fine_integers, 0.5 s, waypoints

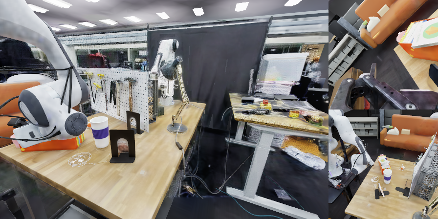R 323 255 180, -6 96 -27, 73 -15 -67, 88. Camera 143 -470 444, 84 45 -31, 48 -88 3
32272,25528,17976,-17089,-7848,-5169,8759

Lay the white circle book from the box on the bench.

33940,29987,13138,-17552,762,-2053,8760
